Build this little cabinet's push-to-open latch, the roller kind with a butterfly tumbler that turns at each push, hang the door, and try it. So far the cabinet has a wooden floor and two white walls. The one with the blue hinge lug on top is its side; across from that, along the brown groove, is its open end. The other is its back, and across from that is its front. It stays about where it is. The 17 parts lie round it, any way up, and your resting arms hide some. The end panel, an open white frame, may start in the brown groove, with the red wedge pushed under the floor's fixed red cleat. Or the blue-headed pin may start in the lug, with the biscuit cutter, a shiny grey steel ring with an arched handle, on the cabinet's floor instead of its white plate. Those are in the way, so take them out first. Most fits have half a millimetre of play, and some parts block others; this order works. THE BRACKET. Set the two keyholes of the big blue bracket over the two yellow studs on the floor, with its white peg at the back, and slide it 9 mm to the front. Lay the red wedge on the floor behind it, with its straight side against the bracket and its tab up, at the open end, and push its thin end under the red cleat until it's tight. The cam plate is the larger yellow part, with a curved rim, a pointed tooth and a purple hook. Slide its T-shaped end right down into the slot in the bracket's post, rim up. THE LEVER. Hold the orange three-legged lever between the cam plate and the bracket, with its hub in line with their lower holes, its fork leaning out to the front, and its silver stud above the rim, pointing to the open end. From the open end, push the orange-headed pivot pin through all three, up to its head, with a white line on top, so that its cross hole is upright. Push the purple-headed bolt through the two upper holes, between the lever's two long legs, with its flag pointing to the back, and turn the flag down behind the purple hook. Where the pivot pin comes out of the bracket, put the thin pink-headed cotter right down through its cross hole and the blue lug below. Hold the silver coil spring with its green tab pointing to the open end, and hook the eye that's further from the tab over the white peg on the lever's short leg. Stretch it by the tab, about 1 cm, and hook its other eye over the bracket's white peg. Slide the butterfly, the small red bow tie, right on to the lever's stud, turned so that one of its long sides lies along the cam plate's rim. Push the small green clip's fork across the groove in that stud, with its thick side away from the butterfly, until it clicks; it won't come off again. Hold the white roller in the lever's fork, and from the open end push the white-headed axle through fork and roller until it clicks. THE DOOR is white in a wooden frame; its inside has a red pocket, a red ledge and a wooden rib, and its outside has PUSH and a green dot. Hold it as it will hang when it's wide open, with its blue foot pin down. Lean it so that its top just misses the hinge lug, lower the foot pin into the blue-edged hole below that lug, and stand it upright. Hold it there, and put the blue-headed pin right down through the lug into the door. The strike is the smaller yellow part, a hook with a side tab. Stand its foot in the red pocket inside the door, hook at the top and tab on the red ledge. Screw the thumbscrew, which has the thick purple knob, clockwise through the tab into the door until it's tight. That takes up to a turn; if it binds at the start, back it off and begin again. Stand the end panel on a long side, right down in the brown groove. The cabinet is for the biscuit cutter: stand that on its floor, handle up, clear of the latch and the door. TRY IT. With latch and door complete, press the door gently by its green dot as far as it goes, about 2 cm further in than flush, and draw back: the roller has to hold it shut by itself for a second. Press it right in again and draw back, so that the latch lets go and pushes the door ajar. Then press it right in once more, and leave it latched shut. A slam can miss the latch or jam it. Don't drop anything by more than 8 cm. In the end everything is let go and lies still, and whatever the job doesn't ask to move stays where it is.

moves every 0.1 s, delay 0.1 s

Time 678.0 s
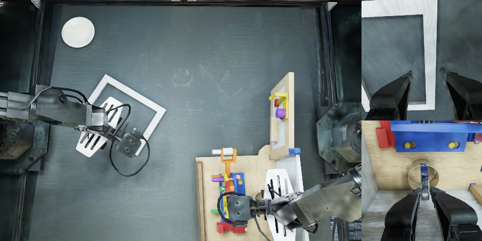C578 R556691241498600501496499600011 L453705288503600499449501414040

R504502500 L492508498500500504500
R504502500 L491508498500500504500
R504502500 L491508498499500504500
R504502501 L491508498499500504500
R504502500 L491508498500500504500
R503502501 L491508498500500504500
R504502501 L492508498499500504500
R504503501 L491508498499501504500
R504503501 L491508498500500505500
R504502501 L491508499500500504500
R504502501 L491508498500500504500
